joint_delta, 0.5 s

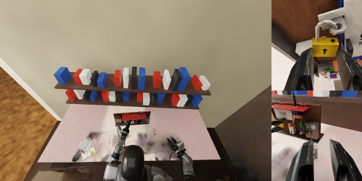R joints 43 -64 -34 -16 76 -13 43, 236 -267 184, 84 53 -4, 53 -84 0, 21. L joints -19 11 -8 -9 -83 8 20, 387 73 77, 96 -27 -7, -2 -30 95, 30. Camera -69 12 1021, 70 1 -72, 4 -100 3

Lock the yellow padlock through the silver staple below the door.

R500500500500500500500501 L478507425493701464622488
